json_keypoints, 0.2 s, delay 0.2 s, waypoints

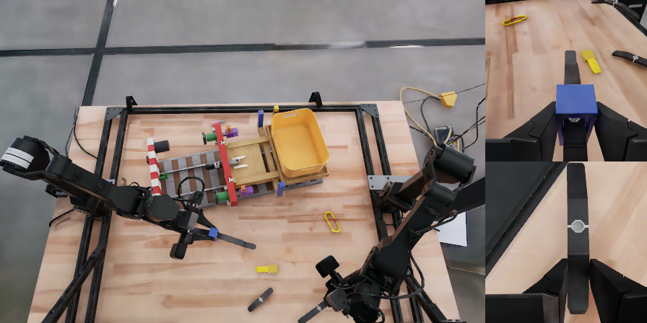R -283 -233 55, -27 42 -87, 84 55 0, 15. L -108 88 109, -22 -84 -50, -97 25 -1, 25. Camera -315 -10 1017, 43 1 -90, -1 -100 -1
{"right": {"points": [-250.3, -282.9, 159.2, -297.8, -242.5, 55.3, -268.6, -223.4, 55.2]}, "left": {"points": [-82.0, 188.5, 169.1, -129.5, 93.5, 108.9, -86.2, 82.2, 109.2]}}

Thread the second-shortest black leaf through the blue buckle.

{"right": {"points": [-249.6, -283.1, 173.6, -290.7, -238.5, 69.6, -273.9, -227.5, 69.6]}, "left": {"points": [-80.9, 188.1, 169.0, -117.6, 90.3, 109.2, -98.3, 85.0, 109.3]}}
